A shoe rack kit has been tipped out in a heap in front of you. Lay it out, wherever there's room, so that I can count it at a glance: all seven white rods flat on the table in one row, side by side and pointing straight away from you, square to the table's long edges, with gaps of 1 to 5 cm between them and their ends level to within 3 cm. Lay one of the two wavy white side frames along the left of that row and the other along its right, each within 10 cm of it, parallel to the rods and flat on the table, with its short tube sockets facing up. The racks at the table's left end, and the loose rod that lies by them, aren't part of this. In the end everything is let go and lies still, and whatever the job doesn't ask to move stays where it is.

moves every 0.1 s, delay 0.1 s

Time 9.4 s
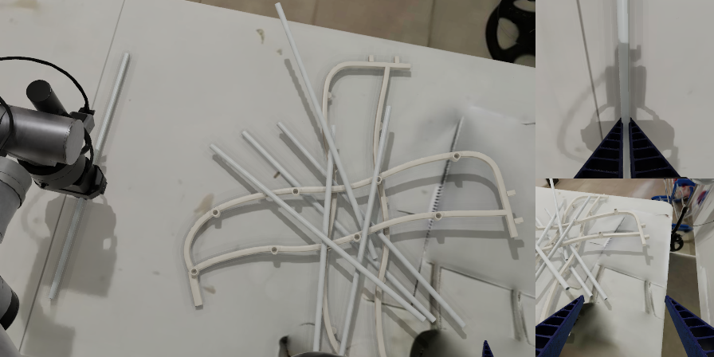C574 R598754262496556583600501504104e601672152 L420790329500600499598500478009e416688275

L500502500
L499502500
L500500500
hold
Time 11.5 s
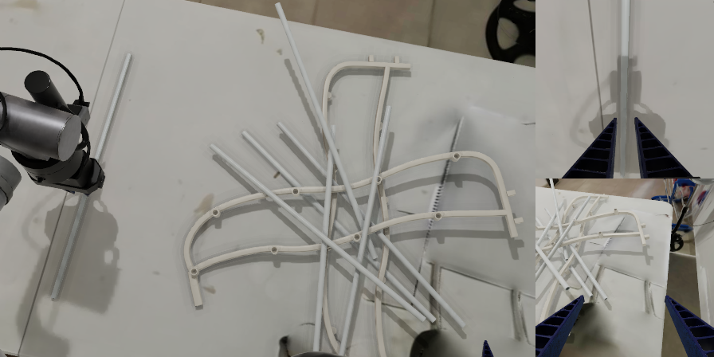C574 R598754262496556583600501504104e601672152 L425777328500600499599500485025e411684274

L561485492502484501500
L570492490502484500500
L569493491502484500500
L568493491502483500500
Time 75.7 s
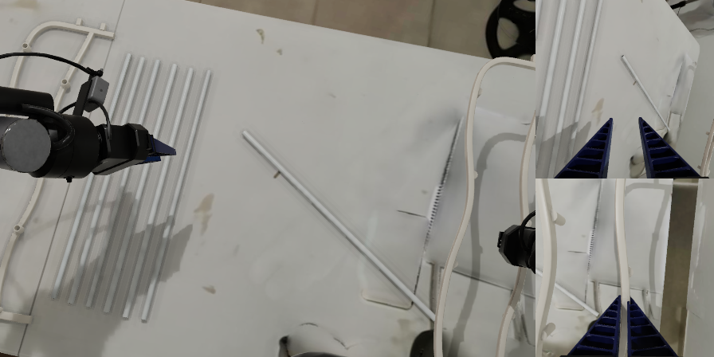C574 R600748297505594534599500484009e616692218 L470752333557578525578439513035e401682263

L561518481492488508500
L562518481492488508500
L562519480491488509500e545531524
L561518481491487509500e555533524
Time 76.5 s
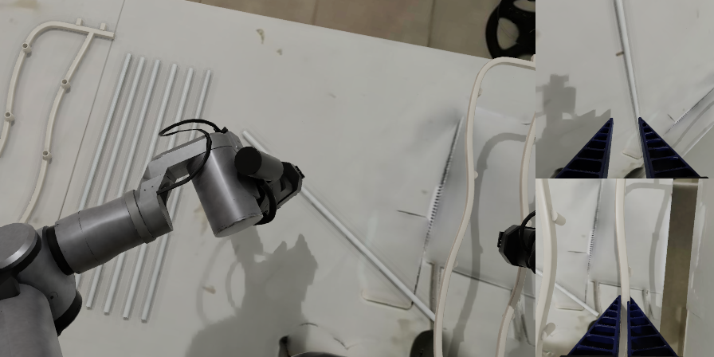C574 R600748297505594534599500484009e616692218 L517768319525595519575468558032e437698278

L540514490494491506500
L526512494496492505500
L520509494497495504500
L508505499499497503500
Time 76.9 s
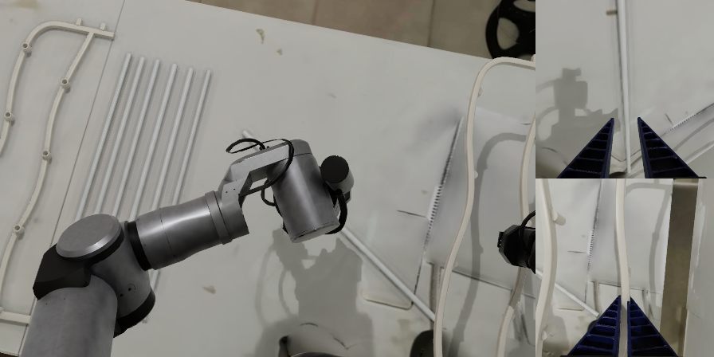C574 R600748297505594534599500484009e616692218 L530773315517598515571478567032e455699280

L502501500
L498501501
hold
hold
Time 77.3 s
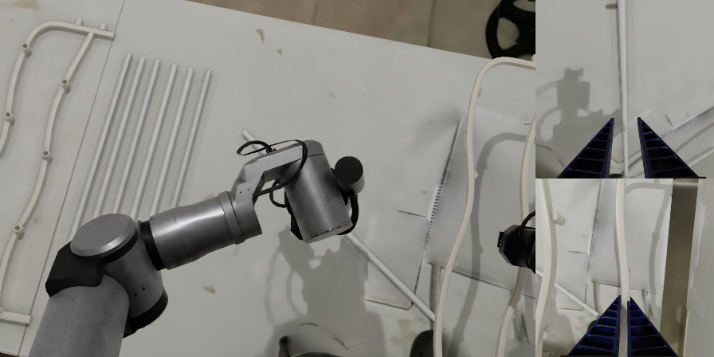C574 R600748297505594534599500484009e616692218 L531773315516598515570479568032e459699280

L501512502
L503524504
L503529503
L502529503
L501524502
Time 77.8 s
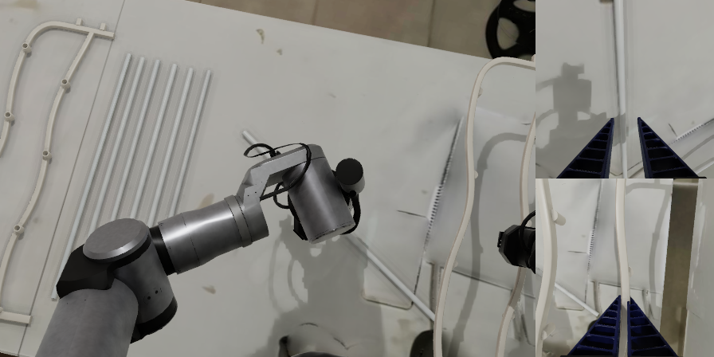C574 R600748297505594534599500484009e616692218 L533783317516598515570478568032e463700279

L500520502
L500514502
L500509501
L500504501e501496504
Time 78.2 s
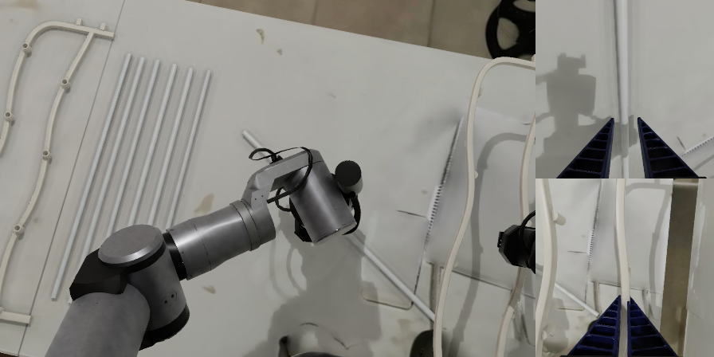C574 R600748297505594534599500484009e616692218 L533789317515598515570479568032e466701278

Le499496504
L498500502
L498500501
L498500501
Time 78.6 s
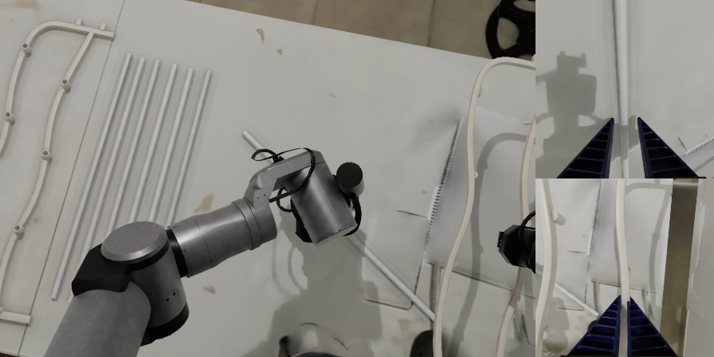C574 R600748297505594534599500484009e616692218 L533789317516598515570479568032e466700278

L498500501
L498501501
L498501501
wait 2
L499501501500500500484
L499502501500500500484
L500502501500500500490
L501502500
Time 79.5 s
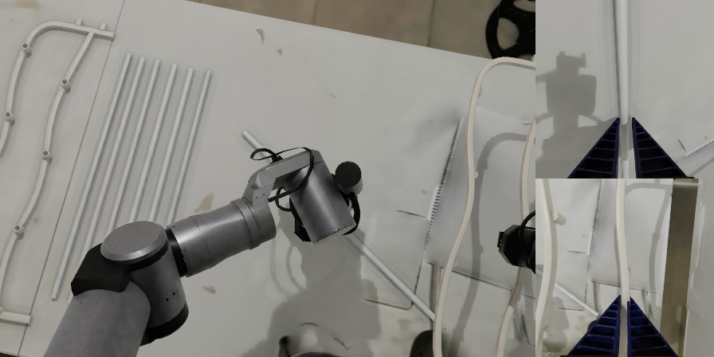C574 R600748297505594534599500484009e616692218 L533789318515598515570479568016e466700278

L502502499
L503502499
L502502499e502495504
L500500500
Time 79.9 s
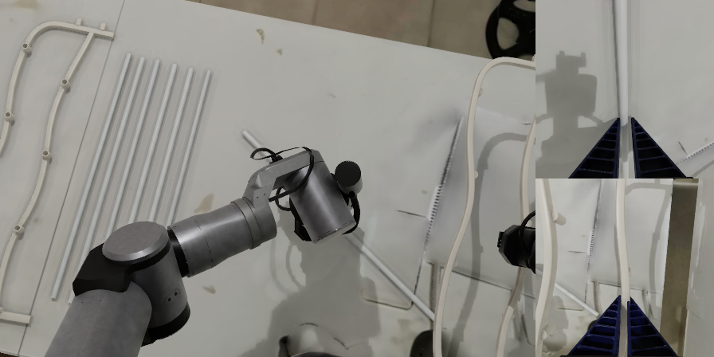C574 R600748297505594534599500484009e616692218 L534790318516598515570478568016e467700278

L500500500
hold
hold
L501500499500500500485
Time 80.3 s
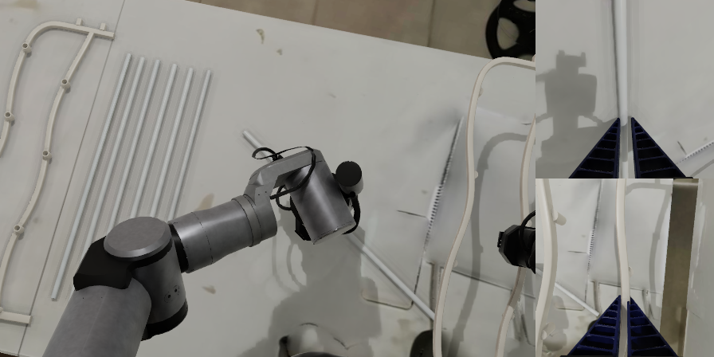C574 R600748297505594534599500484009e616692218 L533790318516598515570478568016e467699279

L501500499500500500485
L501500499500500499492
L501500499500500499492
L500500500500500500492
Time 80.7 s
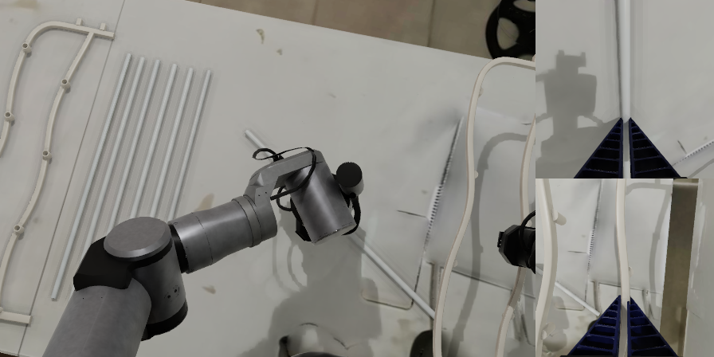C574 R600748297505594534599500484009e616692218 L534790318516598515570478568009e466699279

L500494500
L500488500
L501483501
L501481501
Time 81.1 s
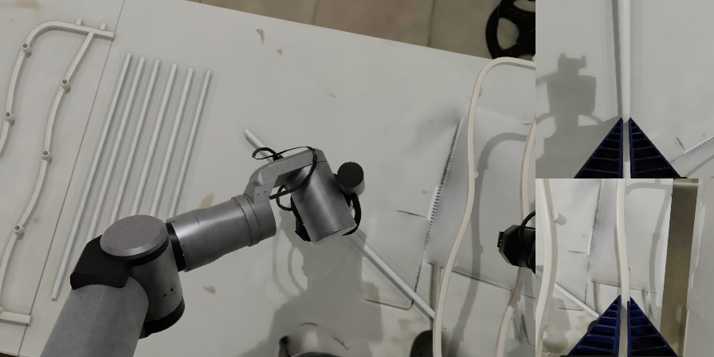C574 R600748297505594534599500484009e616692218 L533786318515598515570479568009e465698280

L502481501
L502481501
L501488501
L501495501
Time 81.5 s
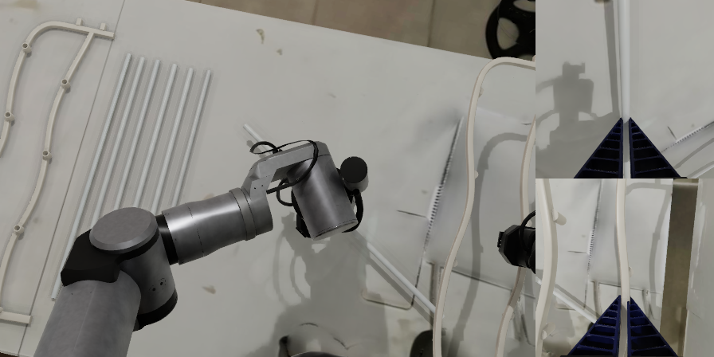C574 R600748297505594534599500484009e616692218 L533780318516598515570478568009e463696282

hold
hold
L489498502499504500492
L477498505498510501492
L460498509498516503492
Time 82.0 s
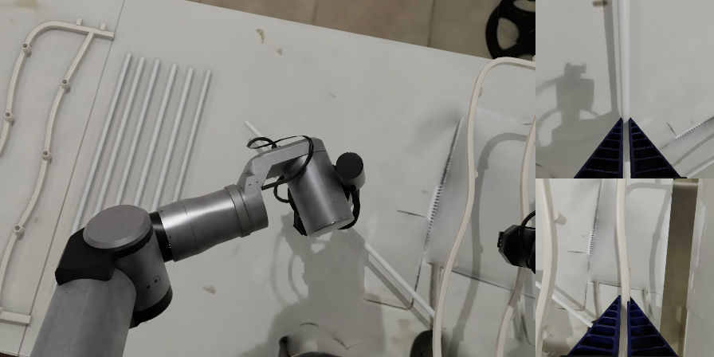C574 R600748297505594534599500484009e616692218 L529779319516598513575480563009e459695283

L453497510498520504492
L446497512498523505492
L445497512497524505492
L444497513498524505492
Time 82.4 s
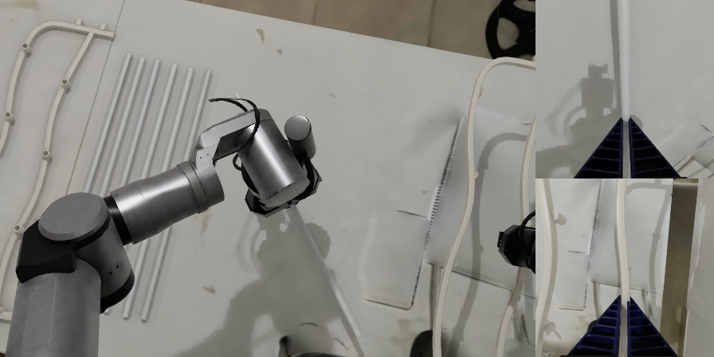C574 R600748297505594534599500484009e616692218 L508778322513599504593487534009e448691286

L444497514499524506492
L447497512499522506492
L450497511500521505492e482495499
L455498510500519504492e483497497
